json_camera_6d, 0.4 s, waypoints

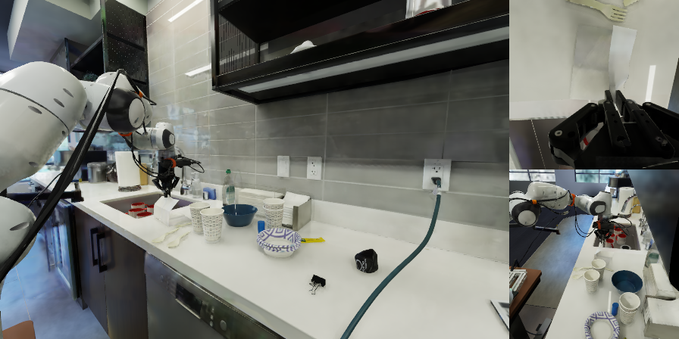R -432 125 962, 0 100 10, -62 7 -78, 9. Camera 347, 0 -99 -10
{"arm": {"position": [-0.432, 0.125, 0.962], "rotation": [0.787, 0.063, -0.614, -0.617, 0.075, -0.783], "gripper": 0.009}}

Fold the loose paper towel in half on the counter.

{"arm": {"position": [-0.431, 0.124, 0.961], "rotation": [0.780, 0.064, -0.622, -0.625, 0.075, -0.777], "gripper": 0.000}}
